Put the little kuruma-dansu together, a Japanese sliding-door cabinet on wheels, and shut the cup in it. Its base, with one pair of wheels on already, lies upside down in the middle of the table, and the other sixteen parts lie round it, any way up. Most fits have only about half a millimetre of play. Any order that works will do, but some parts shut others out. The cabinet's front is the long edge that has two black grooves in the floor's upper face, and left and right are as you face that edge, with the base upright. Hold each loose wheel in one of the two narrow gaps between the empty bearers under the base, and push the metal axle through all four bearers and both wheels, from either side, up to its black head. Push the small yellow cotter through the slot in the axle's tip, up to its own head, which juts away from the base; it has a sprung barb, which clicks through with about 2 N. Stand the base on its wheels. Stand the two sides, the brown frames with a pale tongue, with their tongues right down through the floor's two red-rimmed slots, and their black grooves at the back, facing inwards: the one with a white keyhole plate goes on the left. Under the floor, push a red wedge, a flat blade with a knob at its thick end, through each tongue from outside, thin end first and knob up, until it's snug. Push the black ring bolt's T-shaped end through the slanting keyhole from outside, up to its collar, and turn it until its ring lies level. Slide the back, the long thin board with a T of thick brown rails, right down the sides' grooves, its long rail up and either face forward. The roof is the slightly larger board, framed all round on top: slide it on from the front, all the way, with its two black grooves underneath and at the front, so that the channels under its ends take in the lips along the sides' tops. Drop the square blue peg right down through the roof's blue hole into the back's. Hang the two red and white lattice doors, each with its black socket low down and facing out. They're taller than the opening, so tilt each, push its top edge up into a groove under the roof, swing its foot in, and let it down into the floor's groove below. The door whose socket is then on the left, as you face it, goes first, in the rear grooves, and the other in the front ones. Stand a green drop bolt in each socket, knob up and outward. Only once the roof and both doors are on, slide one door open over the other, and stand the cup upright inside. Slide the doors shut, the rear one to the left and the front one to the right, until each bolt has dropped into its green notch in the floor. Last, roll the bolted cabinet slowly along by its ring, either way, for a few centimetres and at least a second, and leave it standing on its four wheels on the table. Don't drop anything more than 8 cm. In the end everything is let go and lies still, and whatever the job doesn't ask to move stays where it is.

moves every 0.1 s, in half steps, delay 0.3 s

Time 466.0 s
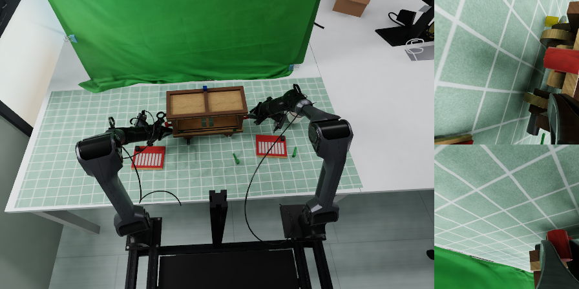C561 R541722407446578531451500413016 L457723388569557544548418531000

R495494492500510502490
R495494492500510502490
R495494490500510502490
R495494490502510502490
R493496489502510504490
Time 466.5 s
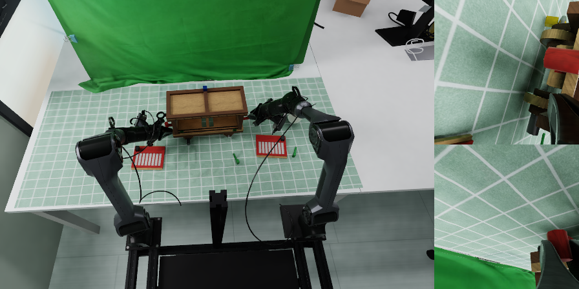C561 R541722406448578534446501416016 L457723388569557544548418531000

R493496487500512504490
R491496487500514502490
R489494485500514502490
R489496485500514502490
R491496483500514502490
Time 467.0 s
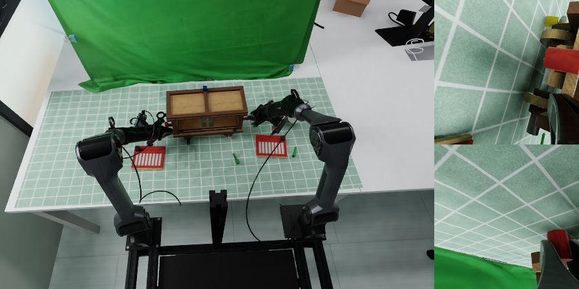C561 R541722405450578538440501420016 L457723388569557544548418531000

R491496483500514502490
R491496485500510502490
R493496487498506504490
R493496489
R495496490
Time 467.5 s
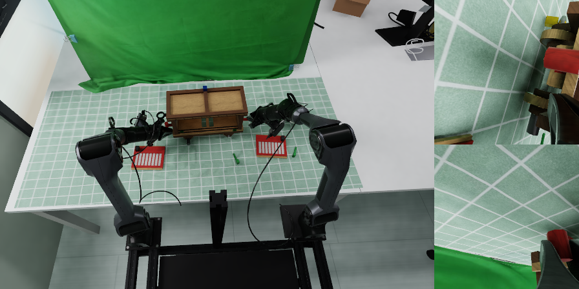C561 R540722404454578543433502426016 L457723388569557544548418531000

R495496490
R495496490
R495498492
R494498494
R496498498
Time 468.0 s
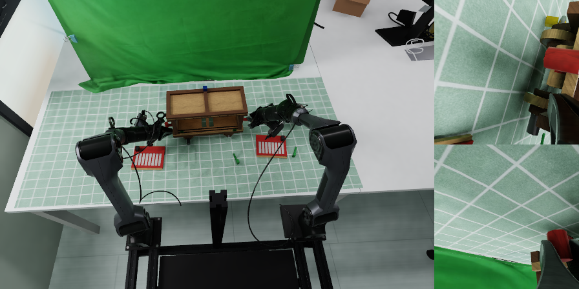C561 R540722403455578544431501427016 L457723388569557544548418531000

R496498498
R496498498
R496498498
R496498498
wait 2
R496498504500492498490
R493498508500484496490
R489498507500484498490
R488498505500490500490
R486498503
R484498505
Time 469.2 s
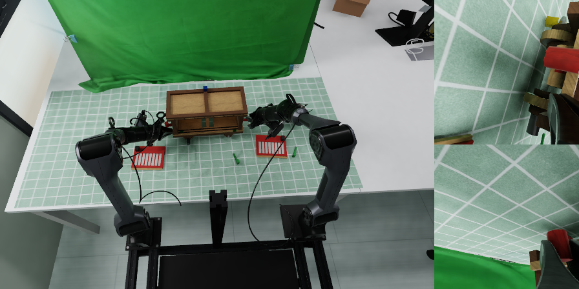C561 R539722403454578542434502425016 L456723388569557544548418531000

R480498504
R480498504
R484498505
R486498505
R486498505
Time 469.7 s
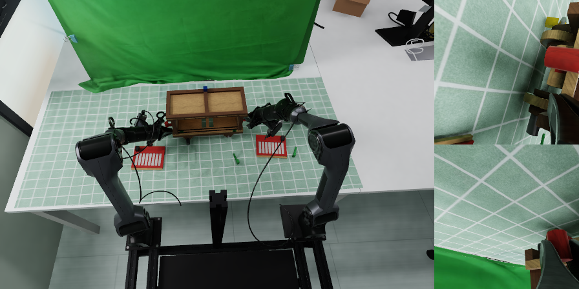C561 R537722403453578541435501424016 L456723389569557544548418532000

R486498505
R486498505
R486498505
R488498503
R488498503 L504498498
R490498501 L504498498
